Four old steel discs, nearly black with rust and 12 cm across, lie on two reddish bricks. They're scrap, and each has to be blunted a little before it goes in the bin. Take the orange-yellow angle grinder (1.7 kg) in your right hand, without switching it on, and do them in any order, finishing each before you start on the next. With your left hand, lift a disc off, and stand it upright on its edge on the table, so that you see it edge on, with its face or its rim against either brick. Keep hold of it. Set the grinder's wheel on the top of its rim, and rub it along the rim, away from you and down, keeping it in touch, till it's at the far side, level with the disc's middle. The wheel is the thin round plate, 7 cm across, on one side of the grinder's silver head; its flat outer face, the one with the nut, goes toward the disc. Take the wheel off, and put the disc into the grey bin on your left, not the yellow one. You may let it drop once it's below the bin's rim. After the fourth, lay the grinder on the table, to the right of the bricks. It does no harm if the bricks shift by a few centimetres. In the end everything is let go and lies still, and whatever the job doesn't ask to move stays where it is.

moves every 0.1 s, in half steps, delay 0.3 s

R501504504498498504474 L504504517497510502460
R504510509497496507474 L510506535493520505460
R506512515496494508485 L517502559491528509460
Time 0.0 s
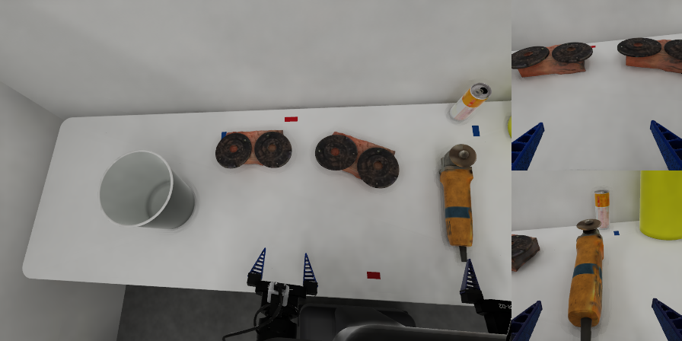C569 R609699258508521597599505491104e599629147 L488698266512526596599505486103e472629155

R507514517494494512500 L523504570488534511468
R509514520493494515500 L532498583486540515480
R509516523492492513500 L539496590483540522492
R509518526492490516500 L550488592482538527500
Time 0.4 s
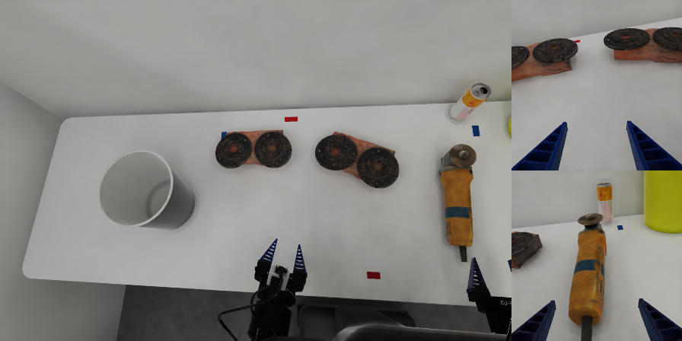C569 R610702260504525597599511494079e605630148 L491701275528535590594508467046e460633164

R509518530490490517500 L557484587484536529500
R510520535490490517500 L568480579486532532500
R507520537488490518500 L574480573488528538500
R507520537486492518500 L582478560493524542500
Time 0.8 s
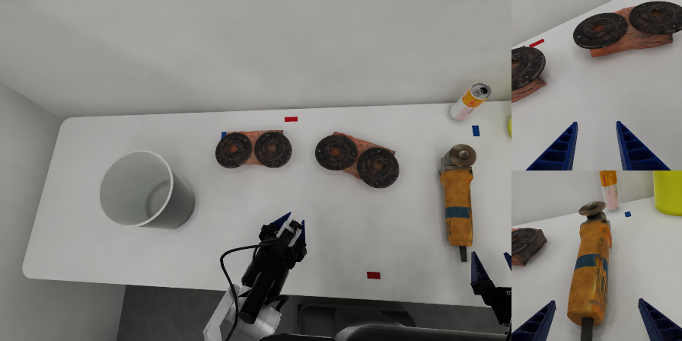C569 R611705264496531595598521498079e615632150 L499702290541552575582516445039e444639184

R506518540486492518500 L585480550500522544500
R505514541484492516500 L590484534507520544500
R505514541482494516500 L587492526512516545500
R501510543482496516500 L583504510519516541500
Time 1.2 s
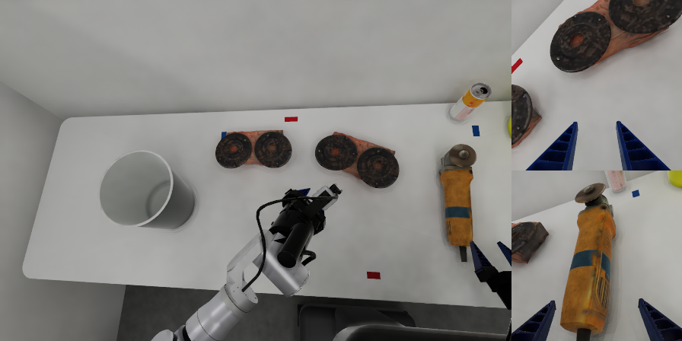C569 R613710272484540590593536501079e632635159 L514699305533571562560535428039e446652216

R500506544483496514500 L574510501523516540500
R501504543483494514500 L564522489528516536500
R500504542482496516500 L560526487532520531500
R501504539483496517500 L549536480532522528500
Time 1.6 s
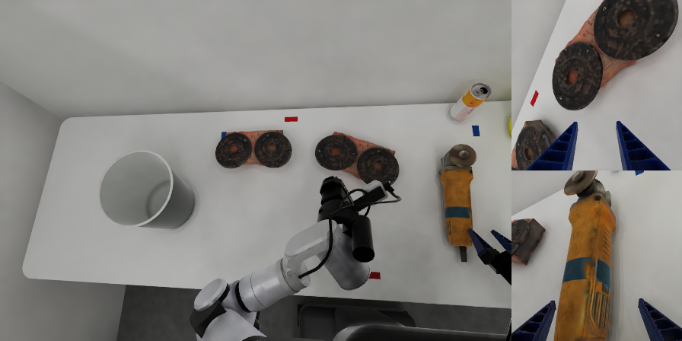C569 R613713280476550583588547497079e646636170 L530699309516570570537561430039e462663232

R498502536486496518500 L542536480535524525500
R502504530490494514500 L532542480536528519500
R499504526494494516500 L524544483536530516500
R500506517496494515500 L514544488532532514500
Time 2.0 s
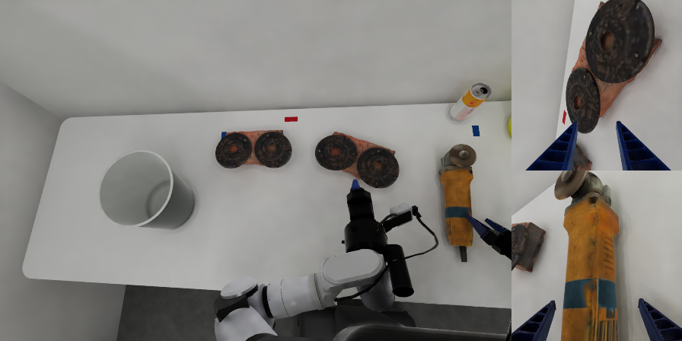C569 R613714287468556577582557493079e657633183 L539702307514555582517581443039e469666232

R501506512496494512500 L513540491530536511500
R500506507500494510500 L504530499524532510500
R500506507501496509500 L504526502520530508500
R501506504500496507500 L503512505515524504500
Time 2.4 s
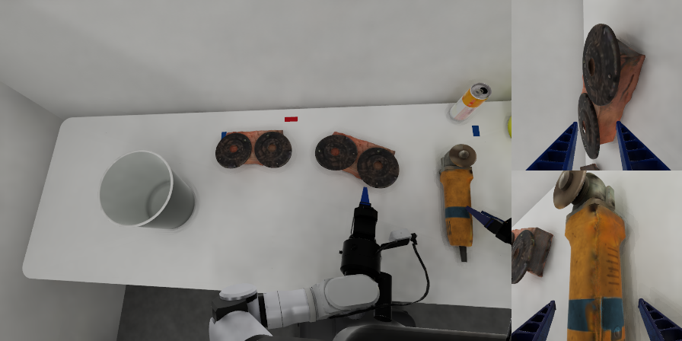C569 R613714292458554573574567494079e666626200 L545709305532531589497595468039e465665230

R501504504 L501512504508518504500
L502504503503508500500
hold
hold
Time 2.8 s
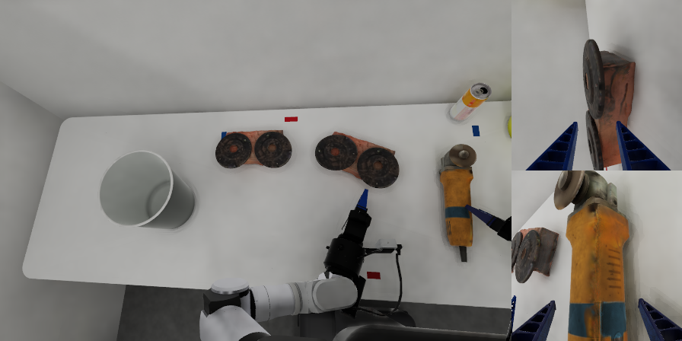C569 R612715293453551572571570496079e668624207 L546713305546523586490597479039e461662232

hold
R491506511501500502500 L509504513
R483514522 L517508527
R479518529502500503500 L523508540
R480522531 L524510544503500500500
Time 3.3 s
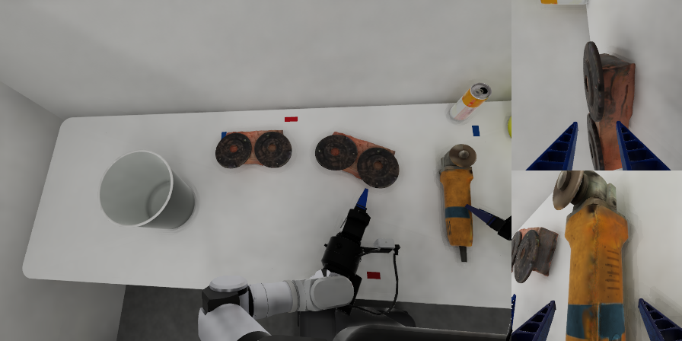C569 R612716293453551572571570496078e667624209 L546713306547523585489597480039e461662234

R484520529 L523510540
R484518526 L518508536
R489514520500500500493 L513504525
R490510514500500500493 L508502519
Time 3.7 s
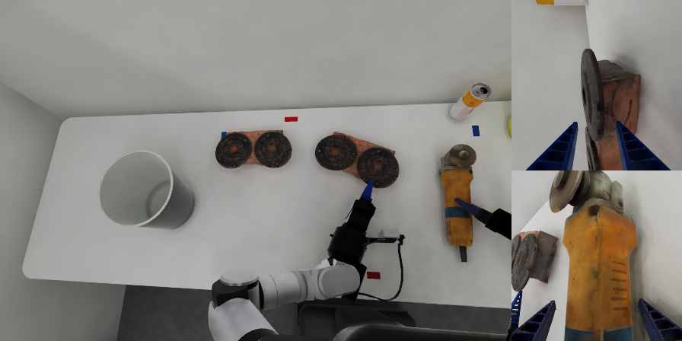C569 R608720299452549573569572497078e665631212 L551716314548522585489597481039e467663237

R495508511500500500490 L504502509500500500462
R494506509500500500494 L502500506500500500462
R498504504 L500500503500500500476
L500504500497500500487
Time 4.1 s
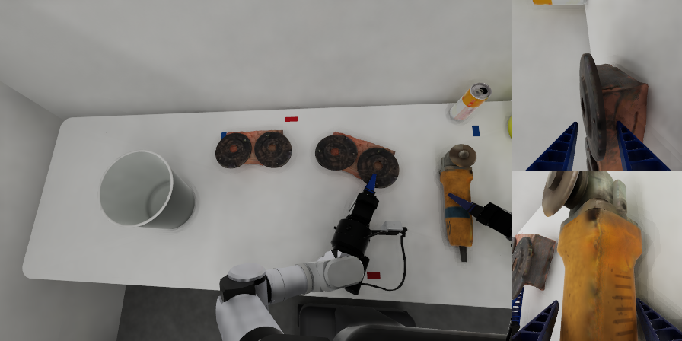C569 R606722303452549573569572497070e663634215 L553716317548522585489598481024e470664239

R500502500500498500460 L500504500497500500487
R498502501500498500460 L500504500498500501487
R498500501500500500460 L499506498
R498500501500500500460 L499506498
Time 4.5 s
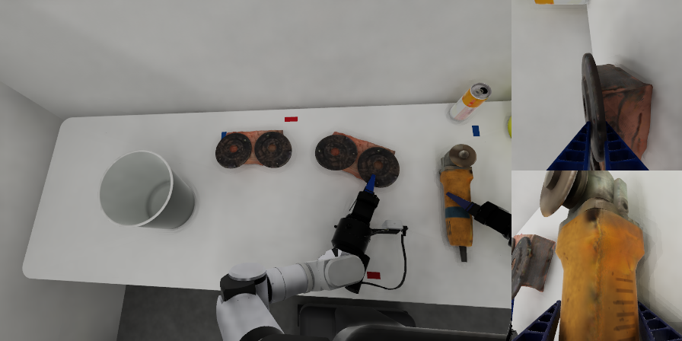C569 R606722303452549573569572497065e663634216 L554716318548522585489598481014e471664239

R498500501500500500460 L499506498
L499506498
L499506498
L499506498
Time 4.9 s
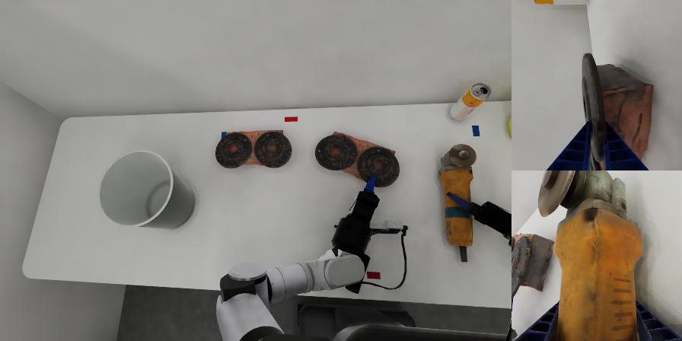C569 R606723303452549572569572497064e663634216 L554716318548522585489598482013e471664239

L499506498
L499506498
R498498501499496496490 L502496499499500491490
R500496503499492491490 L503488498501498484490
R501492504498488484490 L505482497500496476490
R502488506501484480490 L507480493495496469491
R505484511501480474490 L509476491492496461493
R506480515501480470490 L512470489489494454494
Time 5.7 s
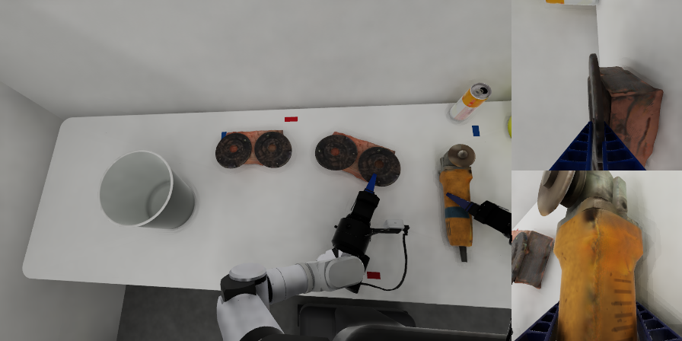C569 R605723303452554569573568499064e664632218 L554712318549515586501598482008e471664239

R506474523503480466490 L511466492488494452495
R504470527506480467490 L509460496489492454495
R503466532508482467490 L510458500486492453495
R500462534511482467490 L512460499484494453495
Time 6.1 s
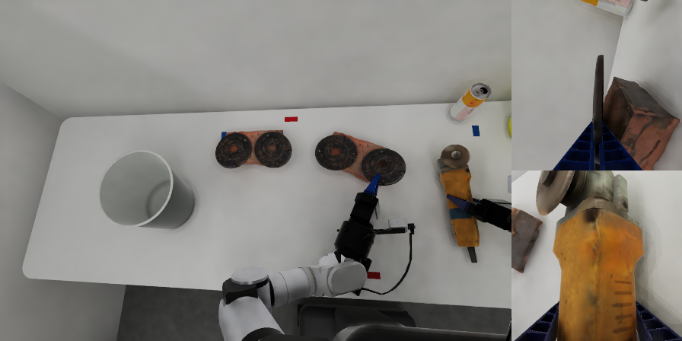C569 R607723303455564562585553507064e665627222 L556708316549508587528593476006e472665237

R497460537512482469490 L510462503480494455495
R497462537513484466490 L510464503479494456495
R498462536515486465490 L516468501476496456495
R494462533516484467490 L518472502474498457495
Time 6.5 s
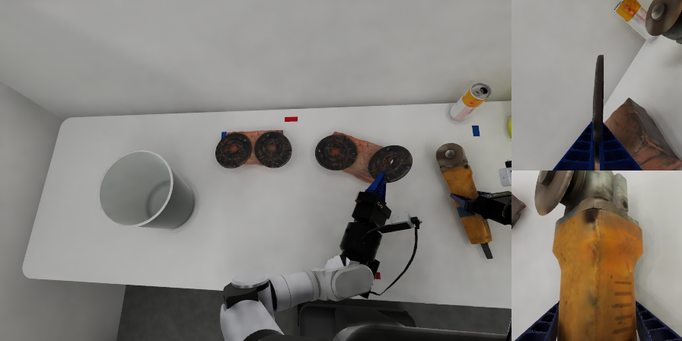C569 R611721305466574558594528519064e666625225 L558701316546502589558575468006e472666235

R496462532518484467490 L524478503473498458495
R498462531518486467490 L527484503471498459495
R497464527518488467490 L530500504466496463495
R497464527520486466490 L532512507464492467495
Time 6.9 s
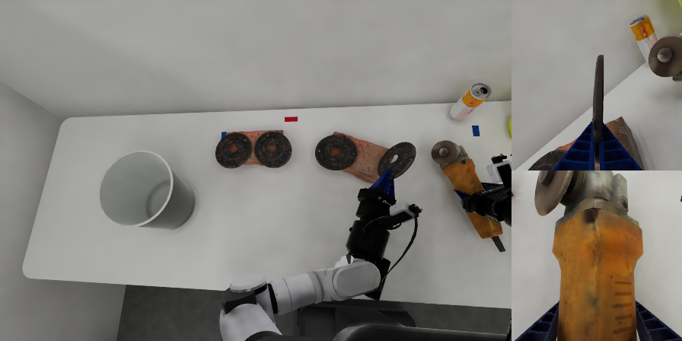C569 R613717309483577561595497531064e664627227 L561696316545506589580542457006e473667233

R497464524521486468490 L526528509463484475495
R498464521523488467490 L516540513463480482495
R498464518523488467490 L500542514471476494495
R498470514521488468490 L489536515478474503495
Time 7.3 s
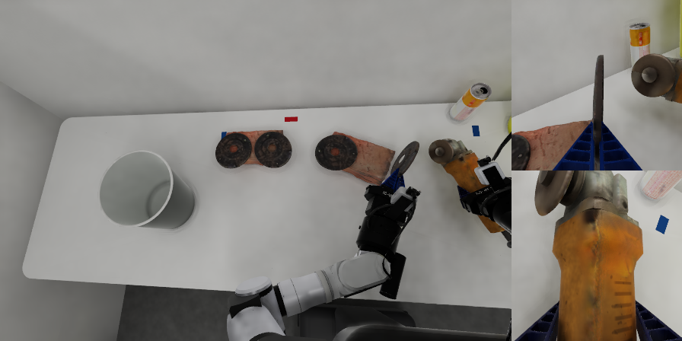C569 R615713311497573568588469537064e662632228 L567700317542520589589511456006e479668232

R500468514524488468490 L488526511483478504495e536500516
R500464514524488468490 L487516509490482503495e523496523
R500464510524488468490 L495512506497492502495
R500462510526488467490 L493518505
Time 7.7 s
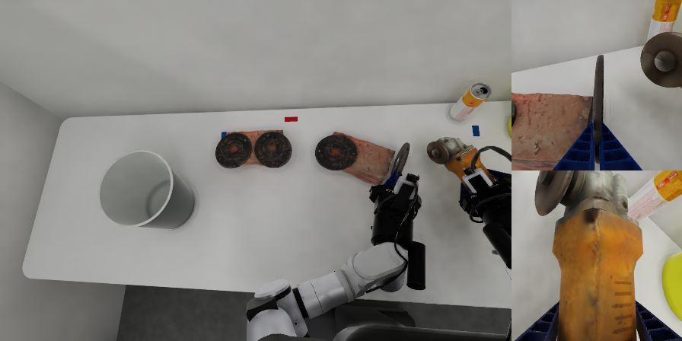C569 R616708313508562578574444537064e658638228 L566708319526536590596502471006e488670231

R501462509526488467490 L492518503
R503462508527488469490 L492516503e495494521
R500460507527486469490 L492512503e493492525
R500460507527486469490 L491508501
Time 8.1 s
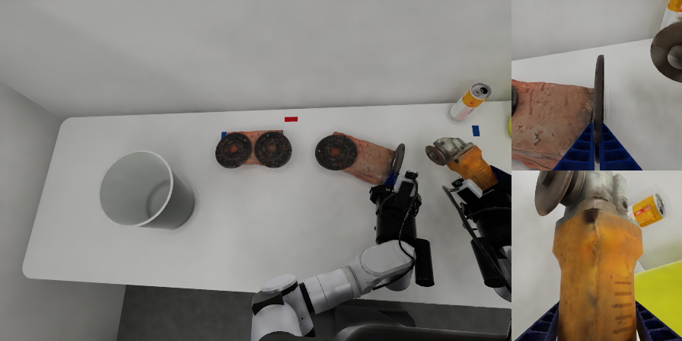C569 R616704313513549586557425534064e656642226 L566710320524537590596502474006e490669234

R500458507527486469490 L491508501
R501458504528486470490 L491508501
R498456504528486470490 L491506501
R498456504528486470490 L491506501e493492522
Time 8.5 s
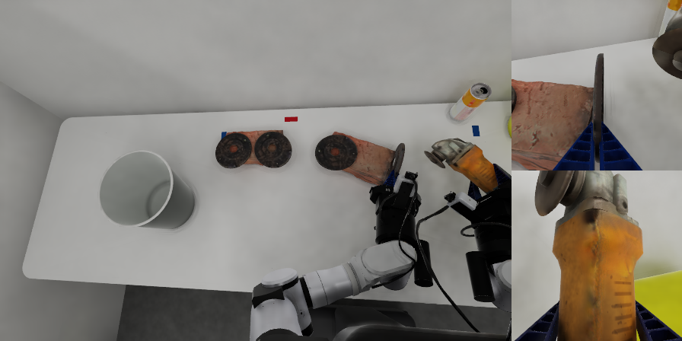C569 R616698313512529595533409524064e654645223 L567711320524536590596502474006e490669237

R496454505530486469490 L491508501e493492525
R498454504530486469490 L491506501
R497454502528484470490 L491506501
R495452503528484470490 L491506501
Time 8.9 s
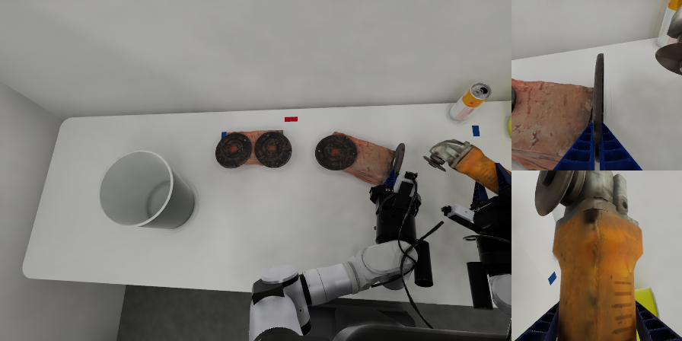C569 R615692312505510599511401509064e654646221 L567711320524537590596502474006e489668238

R496450505529484472490 L491506501
R493446505531482471490 L491506501e496494518
R495446506531482471490 L491506501e495492521
R495448506531482471490 L491506501
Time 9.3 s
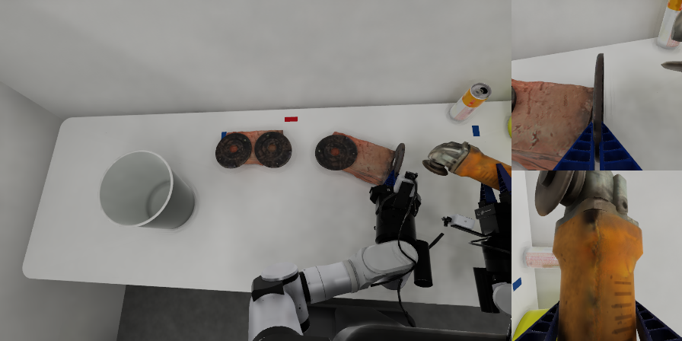C569 R613686311493495600490401494064e655645221 L567711320524537590596502474006e489667240

R492450506530482474490 L491506501
R492450506530482474490 L491506501
R490452507530482474490 L491506501
R490452507530482474490 L493506500
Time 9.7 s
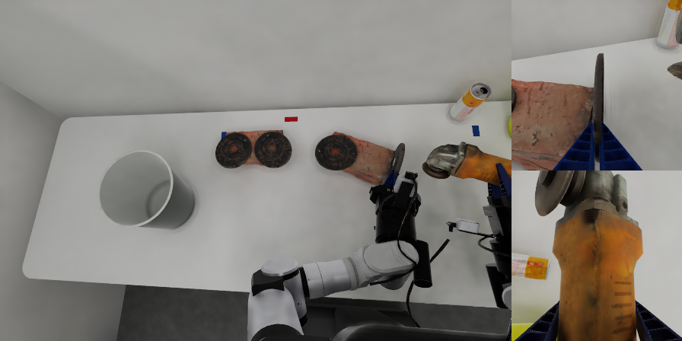C569 R611680311476481595472408474064e656643223 L567711320524537590596502473006e489667242

R490456507529482472490 L493506500e497492517
R490458507530480474490 L493506500e496492518
R491462509529482475490 L491506501
R491466509527484476490 L491506501
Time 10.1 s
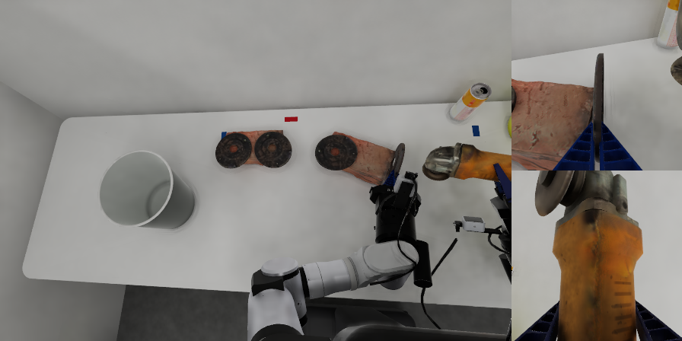C569 R607675311458473587459421455064e656642227 L567711320524537590597502474006e489666242

R475476513519490489490 L493506500
R459482522513496498490 L493506500
R455484520508498501490 L491506501
R469480519507500503490 L491506501e498494514
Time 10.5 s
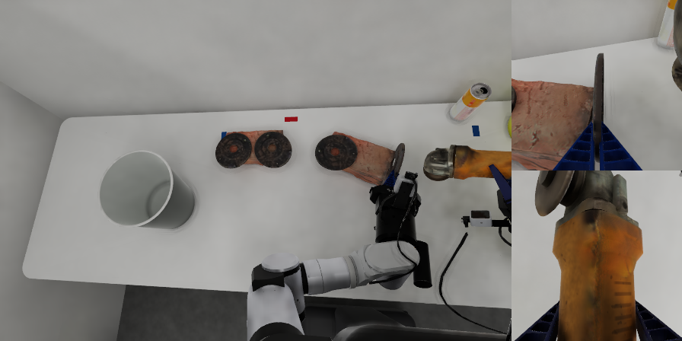C569 R605674312445471578453434442064e655641230 L566711320524537590596502474006e488666244

R488476514507500503490 L493506500e498494514
R494474509508500504490 L493506500
R500476507508500504490 L493506500
R502476506507500503490 L493506500
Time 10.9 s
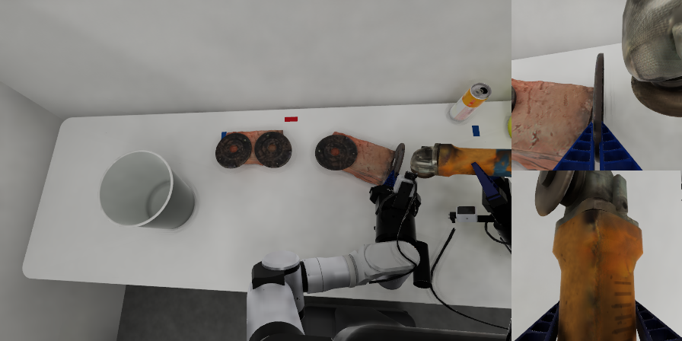C569 R597675314443470577452436440064e652644233 L566711320524537590596502474006e488665245

R503474505507500503490 L493506500
R501474504508500504490 L493506500
R500480503505500504490 L493506500
R500490503 L493506500
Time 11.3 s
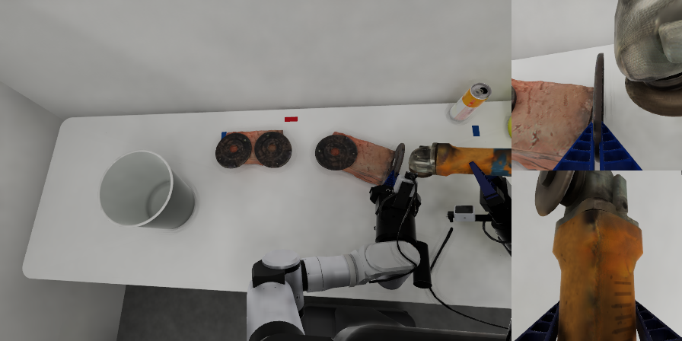C569 R597674315443470577452436440064e652644233 L566711320524537590596502474006e488665246

R501496502 L493506500
L493506500
L491506501
L493506500
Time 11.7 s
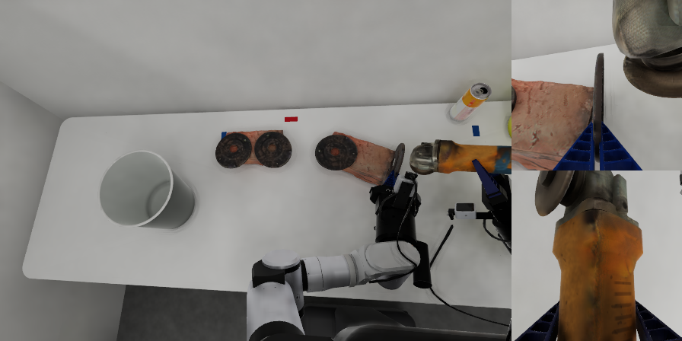C569 R597672315444467576453437438064e652644233 L566711320524537590596502474006e488665246

R487502506504500502490 L493506500
R475504513505500504490 L493506500
R472506512506500505490 L493506500
R478508511506502505490 L493506500
R487512506 L493506500
R492514503 L493506500
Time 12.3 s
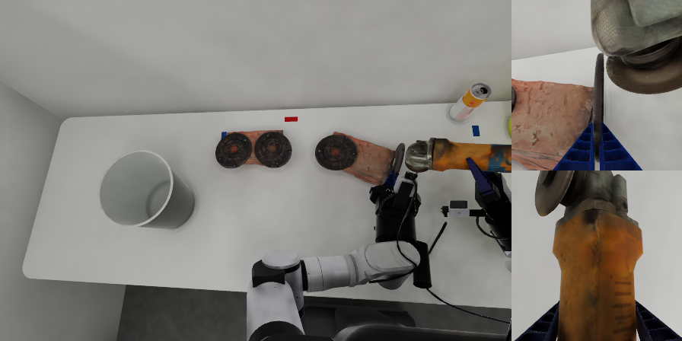C569 R593673317445464575455437437064e648647235 L566711320524537590596502474006e488665246

R508514514490502507490 L493506500
R514514527479504515490 L493506500
R519516533474506516490 L493506500
R519518531474506516490 L493506500
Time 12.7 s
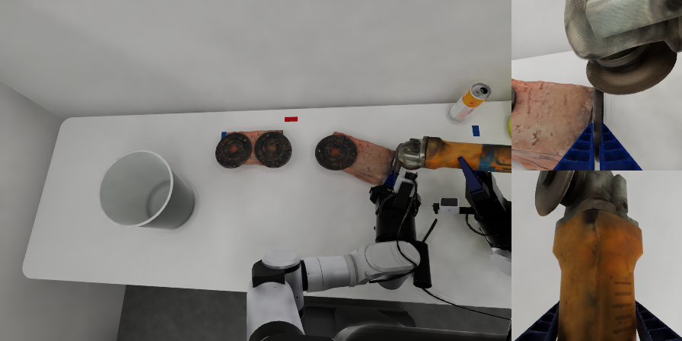C569 R592675319447463576456435438064e644650236 L566711320524537590596502474006e488665246

R519520526473506517490 L493506500
R516520523473506517490 L493506500
R515522521473506517490 L493506500
R515524521472508515490 L493506500
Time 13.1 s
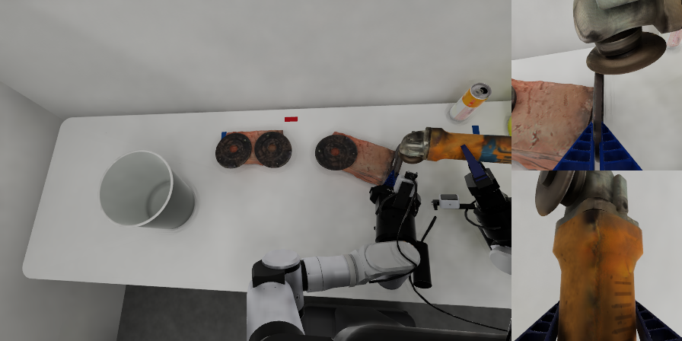C569 R596678326455472585463420453064e647648235 L566711320524537590596502474006e488665246

R514526520472508515490 L493506500
R512526516473508514490 L493506500
R510528515473508514490 L493506500
R509528513472508512490 L493506500
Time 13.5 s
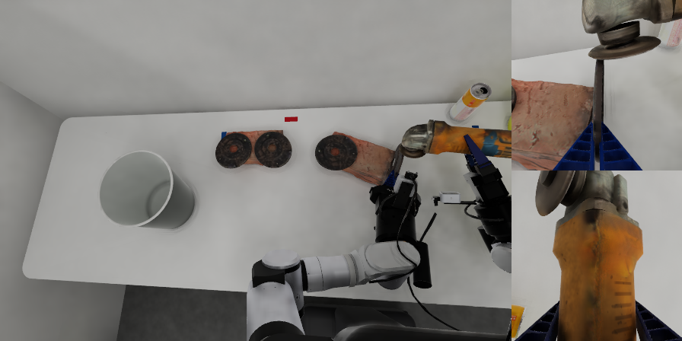C569 R599682331462483591470409470064e649646235 L566711320524537590596502474006e488665246

R508528511472508512490 L493506500
R507528510472508512490 L493506500
R504528509471508511490 L493506500
R503528508471506511490 L493506500
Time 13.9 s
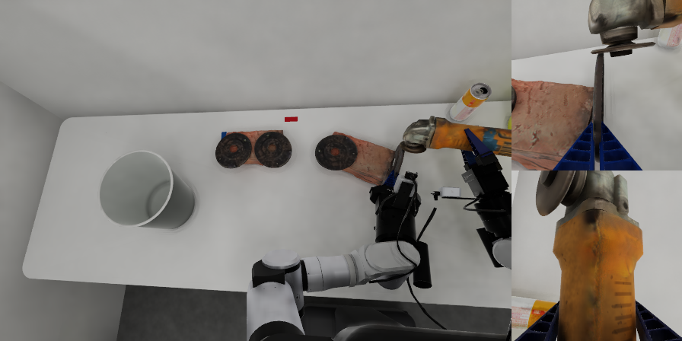C569 R602687335469498595479403491064e652644234 L566711320524537590596502474006e488665246

R502528506471506511490 L493506500
R502526506471506511490 L493506500
R498524504473506510490 L493506500
R495522503471506508490 L493506500
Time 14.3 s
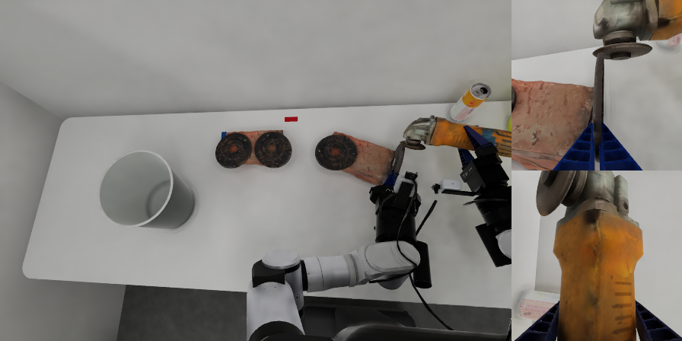C569 R605694338476516596488402513064e654641233 L566711320524537590596502474006e488665246

R494522502470506509490 L493506500
R492522503471504508490 L493506500
R491520501471504508490 L493506500
R491520501471504508490 L493504500
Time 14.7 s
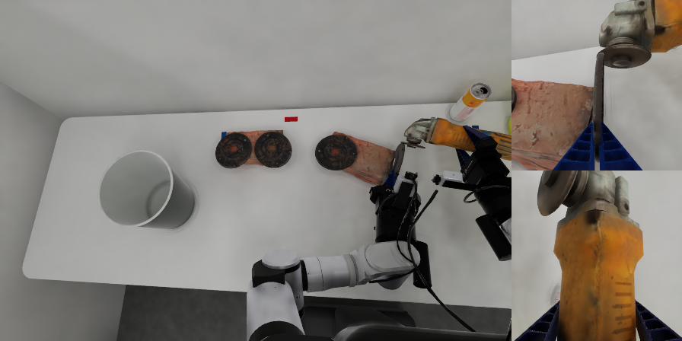C569 R607700339482535592498406535064e655637236 L566711320524537590596502474006e488665246

R490518500471504508490 L493504500
R490518500473504507490 L493506500
R488508501485500503490 L491506501
R488508501485500503490 L491506501
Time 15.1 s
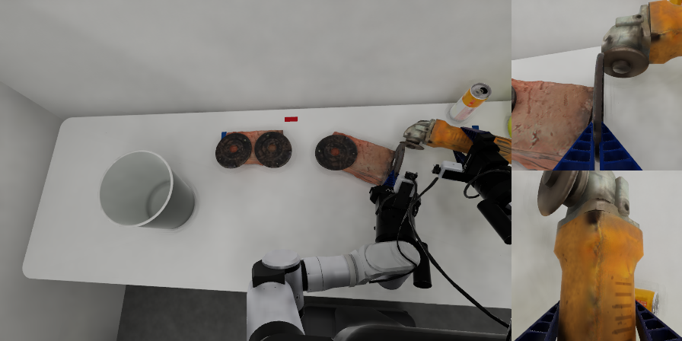C569 R608706339486556582508418557064e656631242 L566711320524537590596502474006e488665246

R492512499481500504490 L493506500
R492510499483500504490 L493504500
R491506501491498504490 L492504503
R490508500490498503490 L492506503
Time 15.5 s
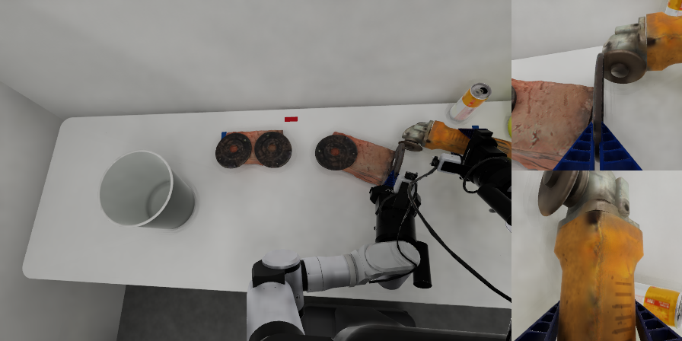C569 R608708339487565575512426567064e655628247 L566711320524537590596502474006e488665246

R492510499485500503490 L493506500
R490510500483500504490 L493506500
R491506501488500504490 L491504501
R490500503 L493504500
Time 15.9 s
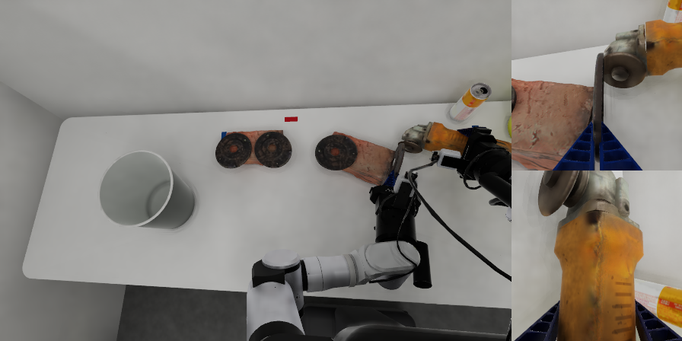C569 R608710338488574566516435575064e654624251 L566711320524537590596502474006e488665246

R488498504 L494506502
R491498504 L494506502
R491498504 L493504500
R491498504 L493504500
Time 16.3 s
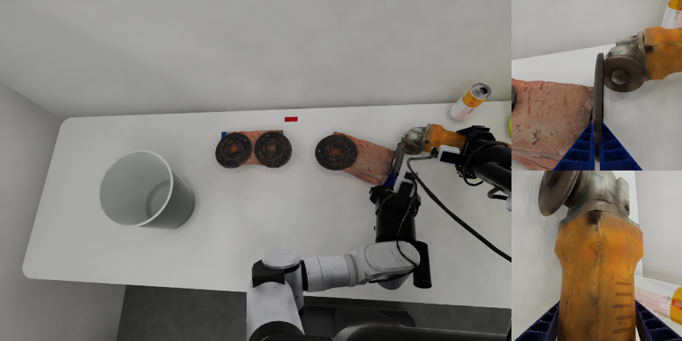C569 R608711338489578562517440578064e652622253 L566711320524537590596502474006e488665246

R492498503 L494506502
R494498502 L494506502
R496500501 L493504500
L493504500
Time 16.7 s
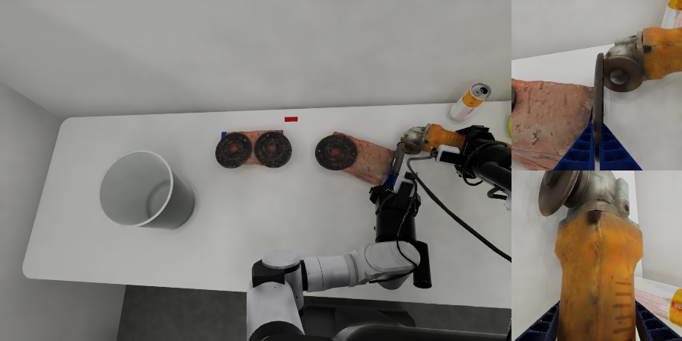C569 R608711338488577562517440578064e652622253 L566711320524537590596502474006e488665246

L494506502
L492504503
R507500510 L493504500
R516500518 L493506500
R516498516 L494506502
R513498508 L492504503
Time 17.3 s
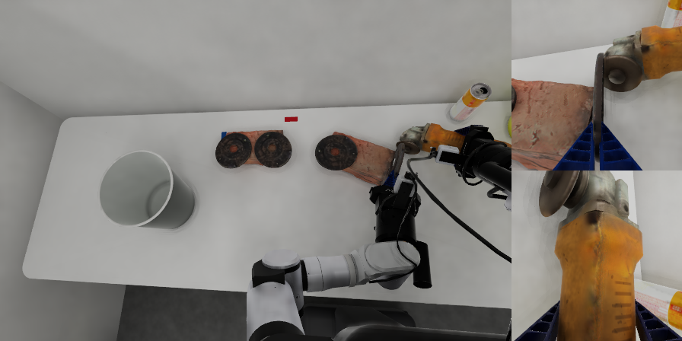C569 R607711339487577562516440578064e652622254 L566711320524537590596502474006e488665246

R506500501 L493504500
R504500499 L493506500
R506500501 L494506502
R506500501 L494504502
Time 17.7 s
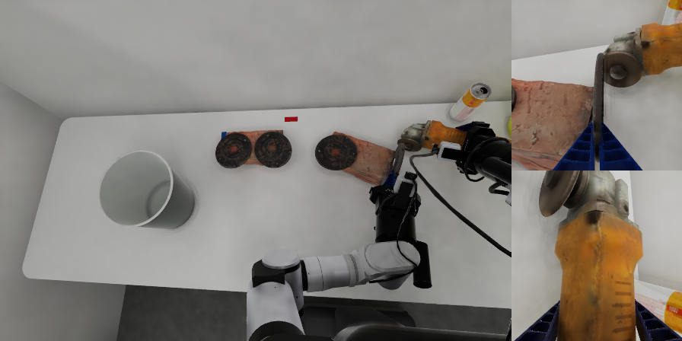C569 R609711340487577562516440578064e652622254 L566711320524537590596502474006e487664246

R506500501 L493504500
L493506500
L494504502
R504498502505500494490 L498478494497502495495
R505496504510500490490 L502450486493504490495
R500494500512500489490 L499412488490506483495
R498494497514498488490 L495390489487508478495
R499488496518496484490 L471380501485504479495
R501484494522496482490 L453376509483502483495e440472516
R499482491523496484490 L427384522486498490495e440468516
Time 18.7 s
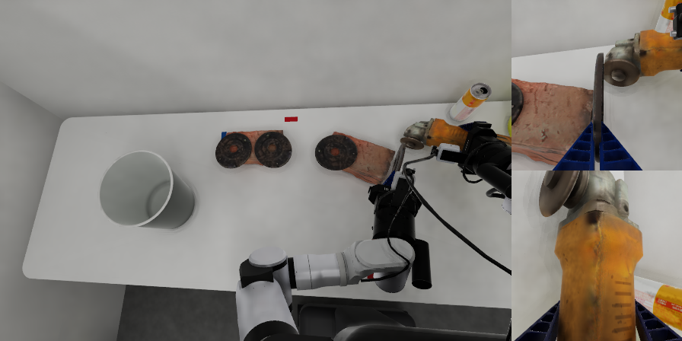C569 R610710341493573568511433573064e652624253 L564702317529543586596494471006e480663248

R497478490524494483490 L414398524487494495495
R496476488526494484490 L402412528488492501495
R497476485526492484490 L400414532491490504495
R496478481526492484490 L394424531491488509495
